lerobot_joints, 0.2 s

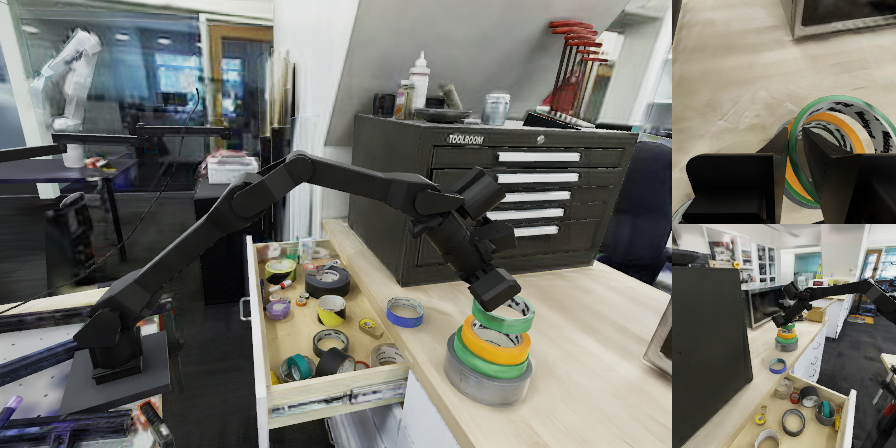R joints -20 139 125 -34 3 3, 594 -224 149, 62 -28 -73, -41 -91 0, 11. Camera 96 -539 459, 45 82 -35, 88 -46 5
{"j1.pos": -19.8, "j2.pos": 138.5, "j3.pos": 125.5, "j4.pos": -33.7, "j5.pos": 3.0, "j6.pos": 3.2, "grip.pos": 12}

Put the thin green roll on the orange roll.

{"j1.pos": -19.8, "j2.pos": 139.7, "j3.pos": 126.1, "j4.pos": -33.9, "j5.pos": 2.7, "j6.pos": 3.5, "grip.pos": 0}
